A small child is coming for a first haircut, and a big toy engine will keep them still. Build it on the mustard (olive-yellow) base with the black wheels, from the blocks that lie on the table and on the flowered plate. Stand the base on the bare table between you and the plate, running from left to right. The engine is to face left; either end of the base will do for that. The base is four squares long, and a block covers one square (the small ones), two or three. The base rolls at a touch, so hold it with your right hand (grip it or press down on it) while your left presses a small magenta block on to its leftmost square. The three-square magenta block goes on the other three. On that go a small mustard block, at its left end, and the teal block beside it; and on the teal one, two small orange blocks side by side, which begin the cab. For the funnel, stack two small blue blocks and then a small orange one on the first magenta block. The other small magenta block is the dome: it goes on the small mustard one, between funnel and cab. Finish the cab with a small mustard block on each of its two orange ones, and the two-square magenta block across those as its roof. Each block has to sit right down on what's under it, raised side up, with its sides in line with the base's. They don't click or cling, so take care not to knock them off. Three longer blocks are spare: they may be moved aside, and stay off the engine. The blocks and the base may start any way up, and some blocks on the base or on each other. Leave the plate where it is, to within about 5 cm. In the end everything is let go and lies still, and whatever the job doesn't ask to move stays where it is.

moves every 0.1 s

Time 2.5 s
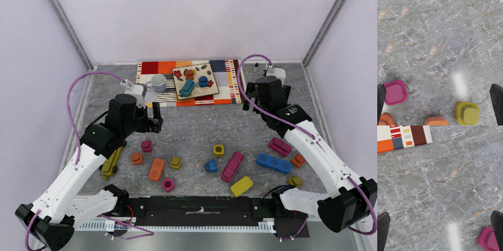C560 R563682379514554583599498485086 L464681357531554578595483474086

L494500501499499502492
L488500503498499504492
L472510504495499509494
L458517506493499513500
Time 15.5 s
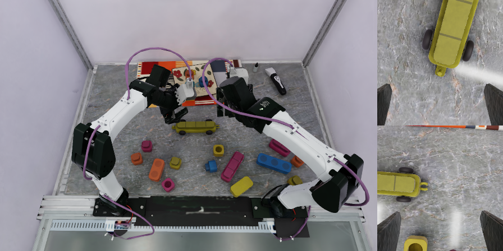C560 R530683373490562578599499514067 L479705377558578522528506404077

R423522464491483502500 L441493486491475500500
R427523458491483501500 L458499488492482501500
R429524454492483501500 L467502489493486501500
R433526449492484500500 L478502493495491501500
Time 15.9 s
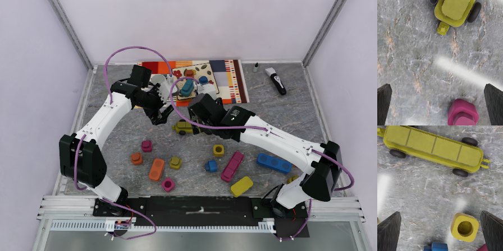C560 R507692360476569568594500534067 L467702374555579527543501410077

R436527445492484499500 L483502495497493501500
R440527442493484499500 L488503496497494501500
R445528439493484499500 L492502497498496501500
R452530436494485498500 L494502498498496501500
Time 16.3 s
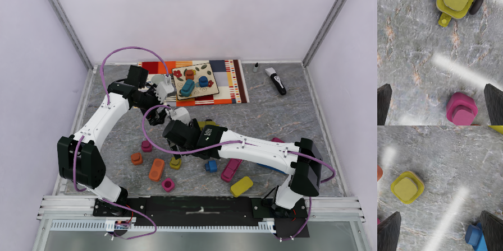C560 R489702341467575557586499551067 L465702373554580528545500411077

R455530436494486499500 L494502498498496501500
R461527441495488499500 L494502498498496501500
R467524447496489500500 L494502499499496501500
R475518459497492501500 L495501499499497501500
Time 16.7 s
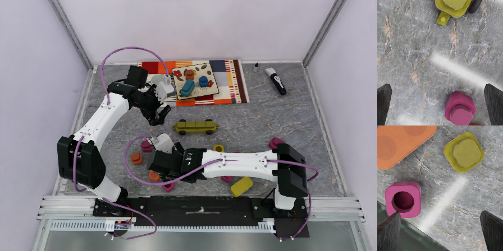C560 R479712322463580547577498564067 L465703373553580527546499411077

R479514468498494502500 L495501500
R484511477499496502500 L497501501
R488510483499497501500 L498501501
R491509488
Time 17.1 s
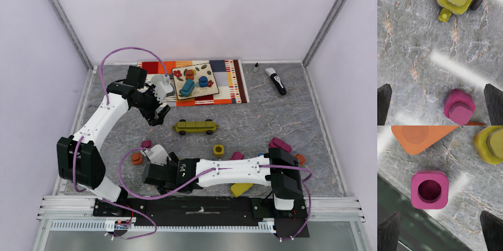C560 R475716315461581544574499568067 L464703373552580528548499412077

R494507492
R495505494
R496504495
R497504495
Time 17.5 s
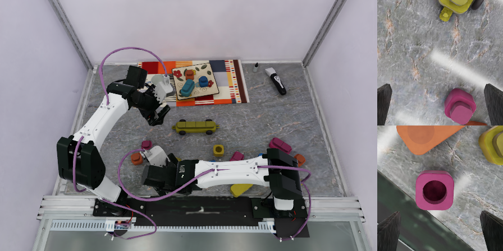C560 R474716314460580544574500568067 L464703373552581528548500412077

R498504495
R498504495
R499504496
R500504498
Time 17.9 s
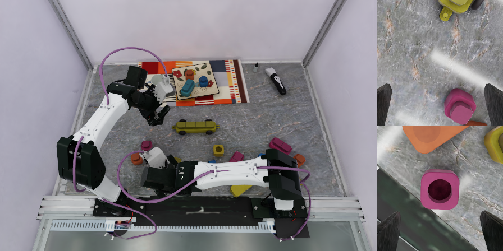C560 R473716313459580543573500568067 L464703373552581528548499412077

R501503500
R501502501
R502502501
R502502501
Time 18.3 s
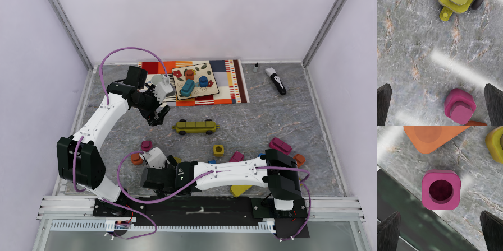C560 R473717313459580543573500568067 L464703373552581528548499412077

R502501501
hold
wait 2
R500504503500501500500
R499509506500503500500
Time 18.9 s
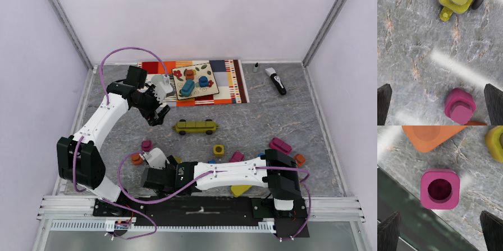C560 R474718313460581543573500568067 L464703373552581528548499412077

R498520507500504500500
R497527508500505500500
R497528507501505500500
R496523507501504501500
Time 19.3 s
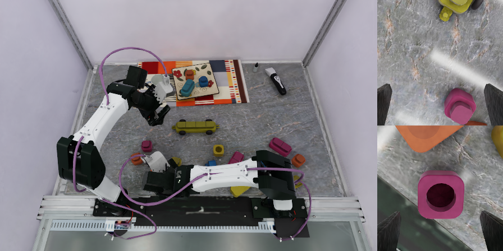C560 R474726313462582543575499567067 L464703373552581528548499412077

R495516508502503502500
R495511509502502503500
R495509509502502503500
R497506509502502502500
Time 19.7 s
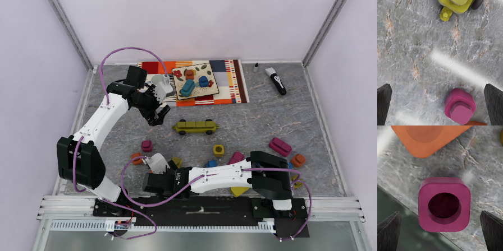C560 R473730313462581543575500566067 L464703373552581528548499412077

R497506508
R498506508
R498507508
R500507508
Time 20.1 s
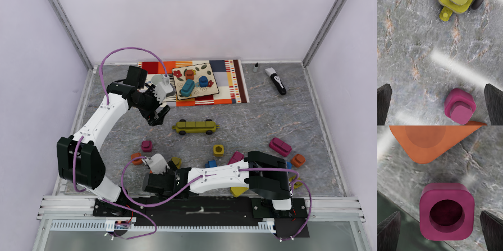C560 R472732313461581544575501566067 L464703373552581528548499412077

R500506508
R500504507
R500502507
R500501507
